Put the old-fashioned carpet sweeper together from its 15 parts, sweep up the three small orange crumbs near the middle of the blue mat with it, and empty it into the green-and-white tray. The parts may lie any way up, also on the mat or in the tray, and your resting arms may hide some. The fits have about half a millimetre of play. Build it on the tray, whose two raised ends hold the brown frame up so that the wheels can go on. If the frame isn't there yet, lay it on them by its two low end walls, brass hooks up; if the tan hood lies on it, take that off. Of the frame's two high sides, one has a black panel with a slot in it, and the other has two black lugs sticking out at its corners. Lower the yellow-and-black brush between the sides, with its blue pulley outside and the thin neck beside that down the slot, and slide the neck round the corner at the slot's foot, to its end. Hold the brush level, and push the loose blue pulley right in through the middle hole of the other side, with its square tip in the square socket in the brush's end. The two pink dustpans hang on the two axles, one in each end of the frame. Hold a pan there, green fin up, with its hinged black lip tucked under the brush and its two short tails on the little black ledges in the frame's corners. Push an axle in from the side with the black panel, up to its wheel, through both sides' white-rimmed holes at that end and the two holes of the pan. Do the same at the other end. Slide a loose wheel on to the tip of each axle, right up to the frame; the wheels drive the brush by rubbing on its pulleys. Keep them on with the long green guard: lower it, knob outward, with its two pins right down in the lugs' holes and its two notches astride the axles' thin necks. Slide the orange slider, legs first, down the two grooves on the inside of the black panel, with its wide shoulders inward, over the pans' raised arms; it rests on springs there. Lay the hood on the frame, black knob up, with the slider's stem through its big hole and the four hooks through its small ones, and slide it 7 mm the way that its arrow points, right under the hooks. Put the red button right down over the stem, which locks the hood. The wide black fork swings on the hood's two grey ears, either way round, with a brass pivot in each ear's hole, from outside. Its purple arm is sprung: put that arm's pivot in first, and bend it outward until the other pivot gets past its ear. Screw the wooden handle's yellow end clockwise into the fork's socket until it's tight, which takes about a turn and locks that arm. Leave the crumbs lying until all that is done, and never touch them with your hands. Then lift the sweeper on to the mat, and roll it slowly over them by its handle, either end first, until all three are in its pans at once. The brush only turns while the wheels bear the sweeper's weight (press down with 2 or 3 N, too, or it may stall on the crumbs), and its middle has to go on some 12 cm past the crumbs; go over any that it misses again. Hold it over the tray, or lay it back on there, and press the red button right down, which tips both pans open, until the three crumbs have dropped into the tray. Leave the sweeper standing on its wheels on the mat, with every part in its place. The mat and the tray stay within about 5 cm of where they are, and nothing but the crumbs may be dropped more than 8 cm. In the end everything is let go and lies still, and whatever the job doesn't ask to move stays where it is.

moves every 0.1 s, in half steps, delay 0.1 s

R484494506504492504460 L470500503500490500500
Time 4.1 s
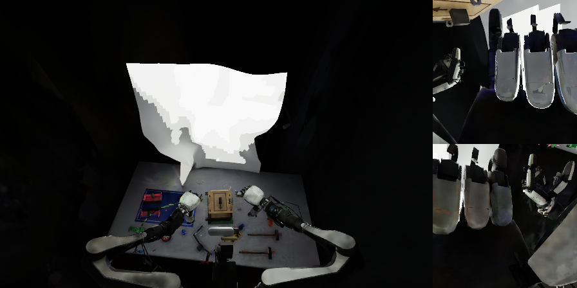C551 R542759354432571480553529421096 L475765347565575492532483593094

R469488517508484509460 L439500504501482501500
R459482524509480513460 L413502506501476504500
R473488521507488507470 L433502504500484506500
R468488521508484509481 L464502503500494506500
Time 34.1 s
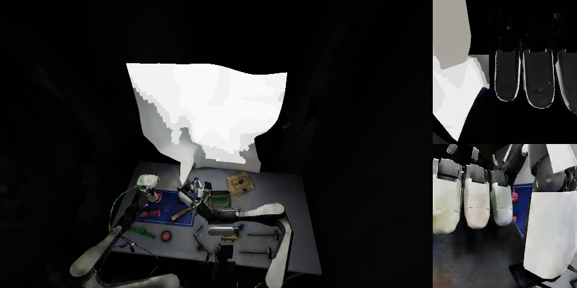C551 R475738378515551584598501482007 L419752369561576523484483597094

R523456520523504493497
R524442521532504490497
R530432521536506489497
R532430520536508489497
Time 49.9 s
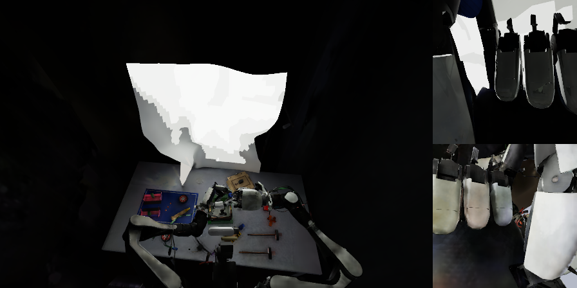C551 R529724343452587490586548513016 L521733354579439499491487599022

R505496485
R502498490
R502500496
hold
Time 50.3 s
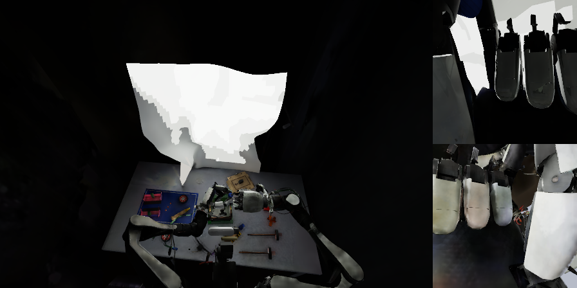C551 R529724341452587491586549513016 L521733354579439499491487599022

hold
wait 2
R527510503489506497523 L487510506499500511490
R555520507478512493523 L474520513499498523490
R563520513479516495519 L467520514500496524490
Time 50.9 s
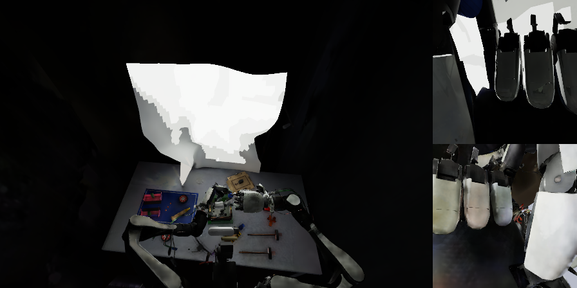C551 R533726340454588484588547508027 L521736355583445499493487599022

R566526519478520493512 L457526521500494527490
R566536513471520492508 L454538520500494533490
R562542511469522490506 L447548522497494535490
R556542511471522492505 L442552523496494534490
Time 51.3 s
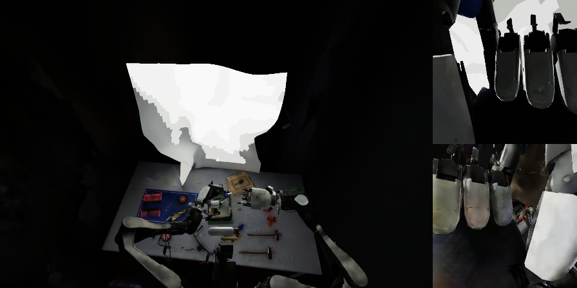C551 R545732342456586474590542489034 L513742358593462502491485599022

R536530507479516495500 L458538516496496522490
R531534504478514493500 L458540514496496522490
R528540501475514493500 L454550512496496528490
R524536503479512492500 L461544508495498524490
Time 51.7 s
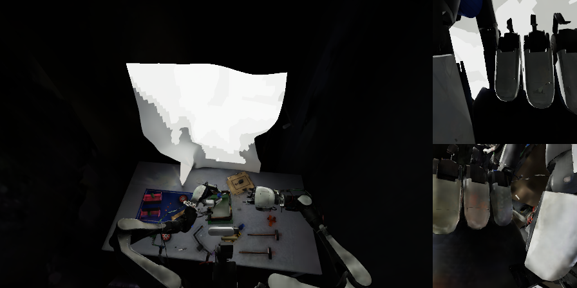C551 R550737343456583466589538475035 L507749361597476505491486599022

R524540503481512491500 L457546509493496522490
R518540502478514493500 L454552509493496525490
R520542501479512492500 L457548506495498524490
R516542499478514490500 L453550505492498524490
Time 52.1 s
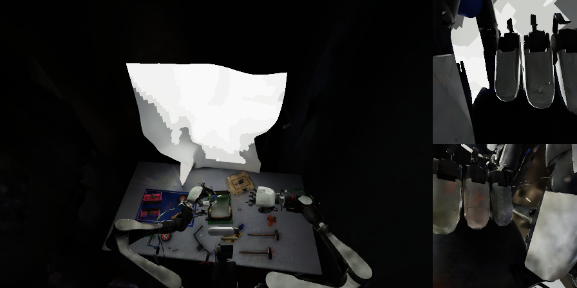C551 R555745343456579458588528461035 L498760362600495508492489599022

R513544499476514492500 L449556503490498525490
R510544499478512493500 L453554502492498524490
R506546497478512493500 L452554501492500524490
R504548496476514492500 L452556498492500524490
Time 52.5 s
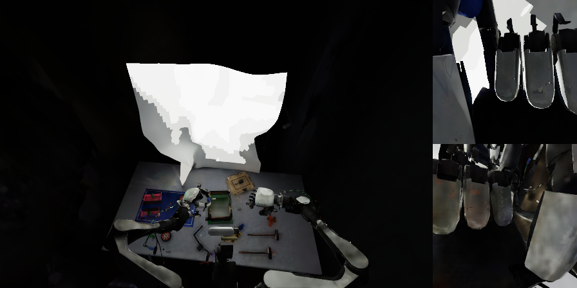C551 R556752342455574450585518450035 L491769362599510508493493599022

R503548494476512492500 L449558498492500524490
R497550494476512492500 L451560496490500522490
R495552494476514492500 L451564493489500524490
R493550495478512493500 L452562492489500524490
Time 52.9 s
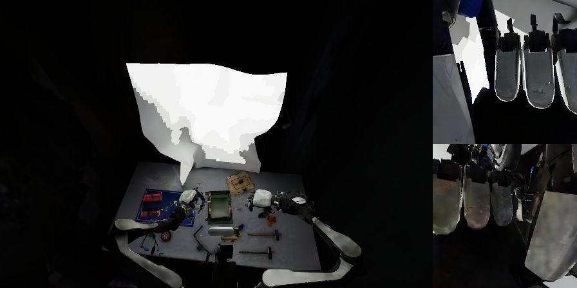C551 R556760342454569444581507442035 L483777363597522508493495600022

R488560492473514492500 L462554488489502521490
R481570491471518492500 L480542483490502512490
R485550492480512493500 L499526482491504505490
R479550489480510493500 L508516485494504503490
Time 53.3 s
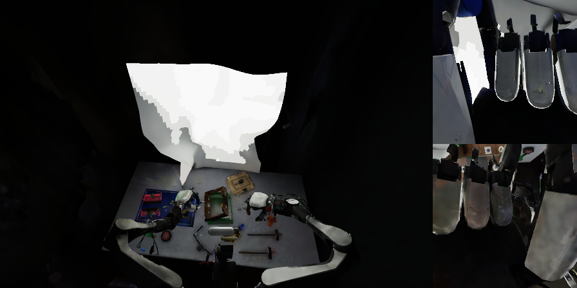C551 R553772340451560437574491433035 L476783364595531510491497600022

R474554489476512495500 L511514485493506501490
R476556492478512493500 L511514485493506501490
R472548490483508496500 L511512485496504501490
R476538492487506495500 L512510486
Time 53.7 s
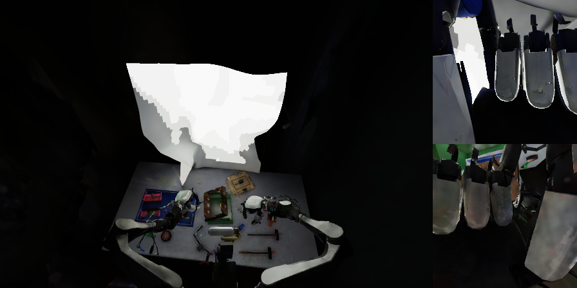C551 R549779338447554434568481430035 L476783364594532509491497600022

R480532493489504497500 L512508486
R483526496492504497500 L509508489
R486522496493504498500 L508506490
R489518497494504497500 L503506492
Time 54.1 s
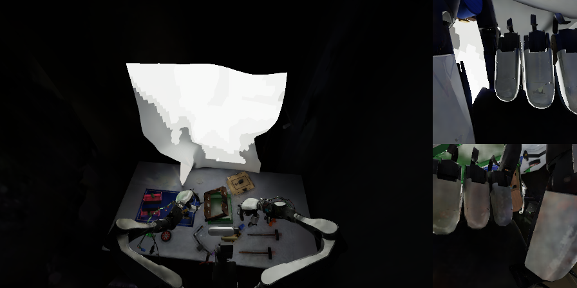C551 R546784337446550433566475429035 L477784363595531509491498600022

R492516497496504498500 L502504496
R492516497496502498500
R490516495493502498500
R492514497494502500500
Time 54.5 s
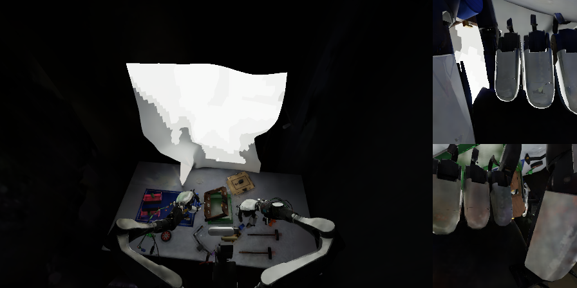C551 R544787336445548432563471428035 L477785362594532507493499600022

R494510500
R500506500
hold
hold
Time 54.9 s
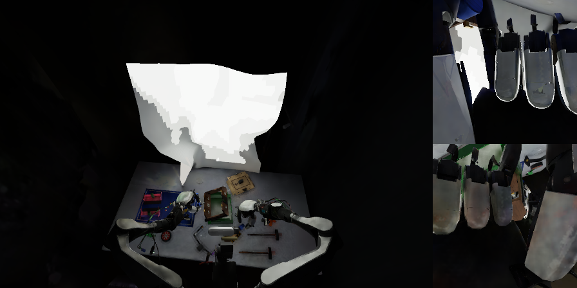C551 R543788336444547432563471428035 L477785362594532507493499600022

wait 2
R500518500500500497496
R500532500
R500536497
R500530497
R499524499
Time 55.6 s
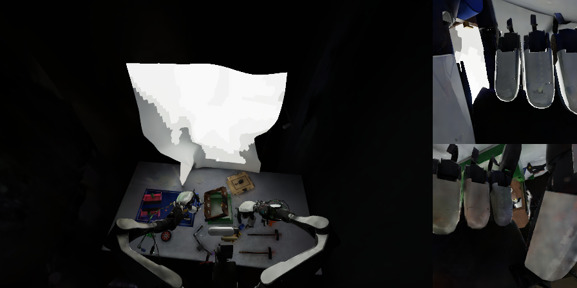C551 R544793337445548432563470428035 L477785362594532507493499600022

R499518499
R499516499
R500516500
R500516500
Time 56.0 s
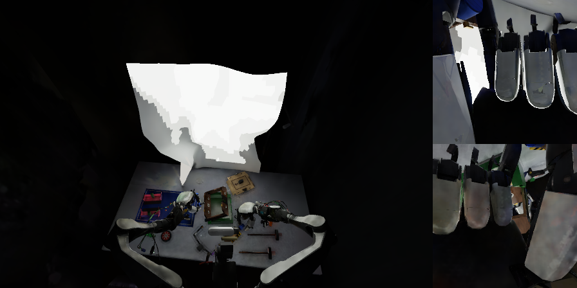C551 R543797336445548432563470428035 L477785362594532507493499600022

R500516500
R499510499501500501467
R499506499500500500467
R502504496499500499480
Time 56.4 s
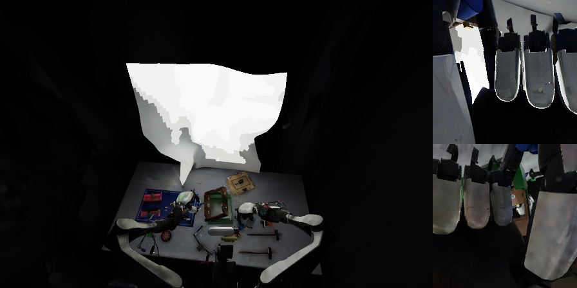C551 R543798337444548432563471428016 L477785362594532507493499600022

R501502499500498500488
R500502500500500500488
R500502500500500500488
hold
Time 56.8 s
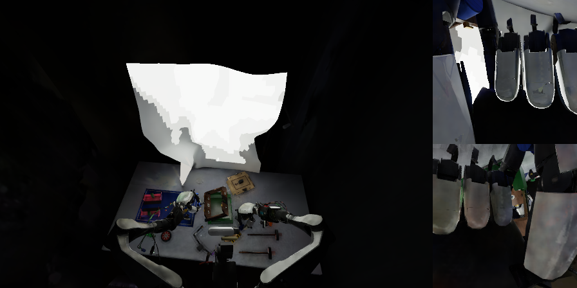C551 R543798337444547432563471428016 L477785362594532507493499600022

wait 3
R500460500
R500418503503502500490
R494386517514510506490
R489376529522518510490
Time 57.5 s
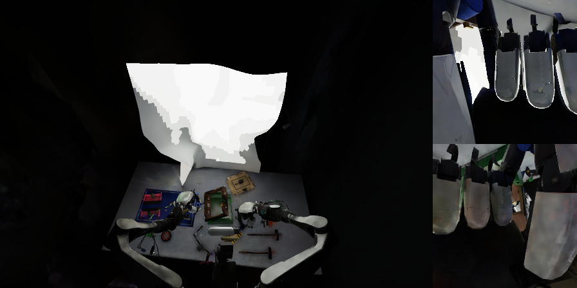C551 R543791336445549432563471428016 L477785362594532507493499600022

R487386528525522513490
R486396529529524514490
R486414526528524513490
R485426525526522514490
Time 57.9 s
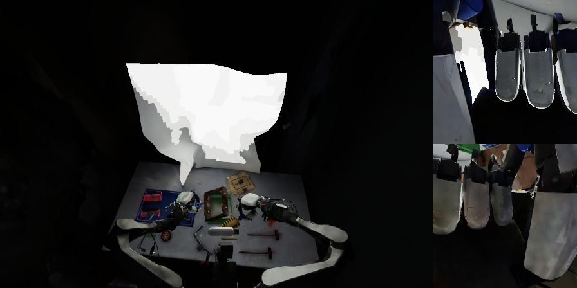C551 R541770344431556454550492414016 L477785362594532507493499600022

R482440522526522514490
R480450523526522514490
R476464522528520515490
R475474523528520515490
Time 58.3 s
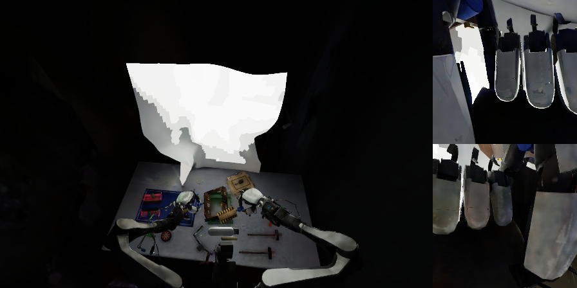C551 R538761350422558477536512408016 L477785362594532507493499600022

R475482526529522517490
R473490527529522517490
R476506527528522515490
R479516527525520515490
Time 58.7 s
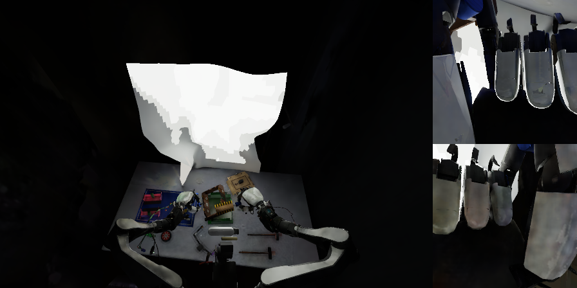C551 R535760356415553501520533408016 L478785361594532506494500600022

R482514516516512512490 L496496504
R488514514514508509490 L491494508
R491514514512508508490 L493494507
R495512515511510506490 L496496504
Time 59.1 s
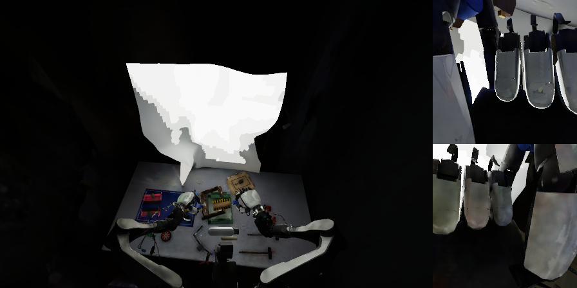C551 R533763359413548512511543410016 L478786361594532506494500600022

R494512511508508506490 L497498503
R492508510508506506490
R495508510507506505490
R497508511507506505490
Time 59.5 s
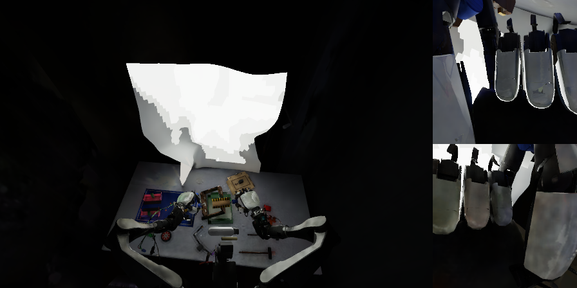C551 R532766361413546517507547412016 L478785361594532506494500600022

R498506510507506505490
R500502506506504503490
R500496503
R500494503
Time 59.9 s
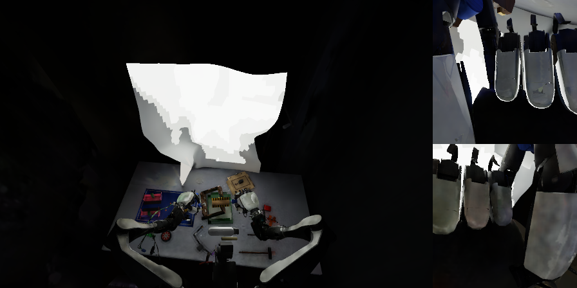C551 R531768361413544521504549413016 L478785361594533506494500600022

R501494504
R501494504
R503496503
R501496501
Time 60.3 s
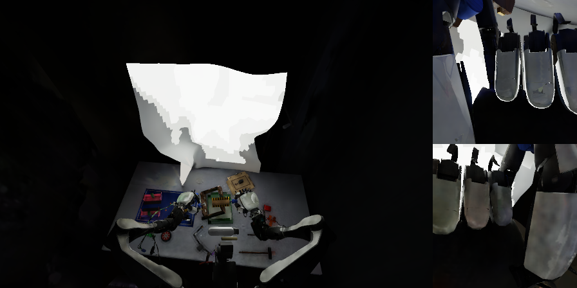C551 R532768362413544521504550413016 L478785361594533506494500600022

hold
hold
hold
R490506501497508500490
R484510501496516501490
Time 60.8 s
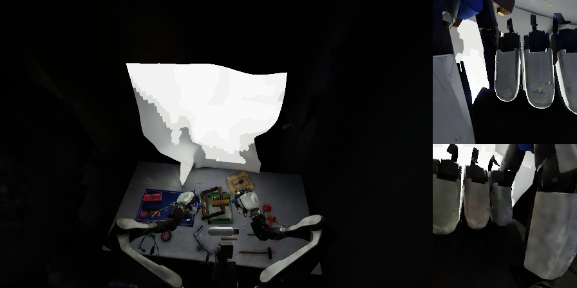C551 R532768362413544523503550413016 L478785361594533506494500600022

R479506498497510503490
R476508495497506503490
R485510498497510500490
R485512498497512500490
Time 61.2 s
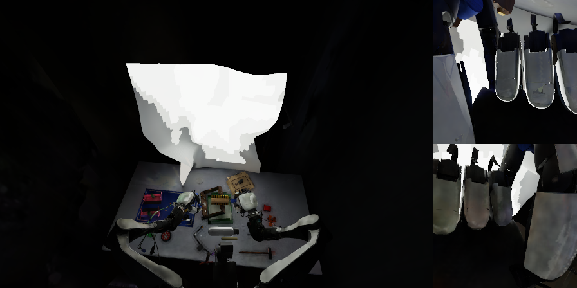C551 R531769363416545531493549413016 L478785361594533506494500600022

R486510496499506501490
R490512495
R494516497
R497516497
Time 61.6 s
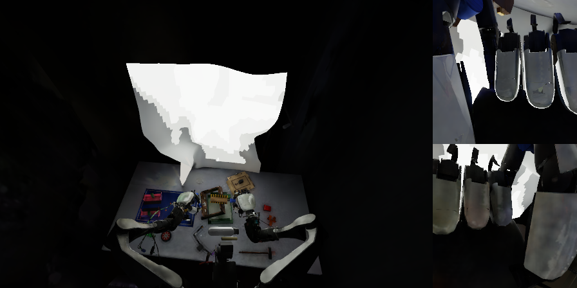C551 R529770363417544534490548413016 L478785361594533506494500600022

R499514496
R499512496
R497512494
R497510494
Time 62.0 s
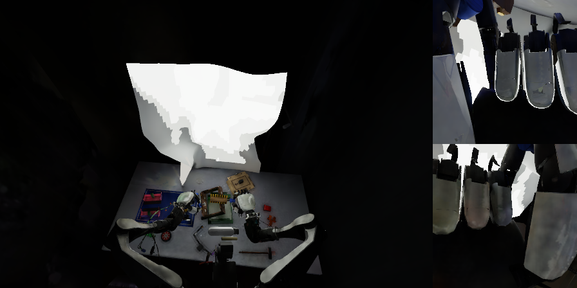C551 R529770363416543534490549414016 L478785361594533506494500600022

R499510496
R499510496
R499508496
R500504497
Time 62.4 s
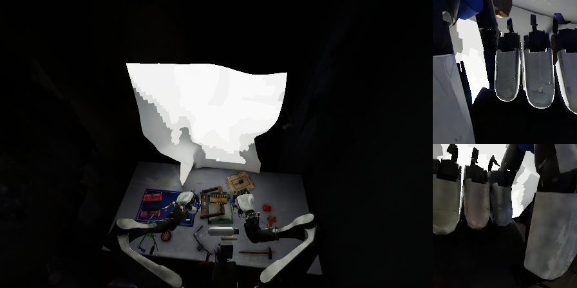C551 R529771363416543534490549413016 L477785361594533507493499600022

R500504497
R499504499
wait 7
R497494497501502501490
R493488495501502504490
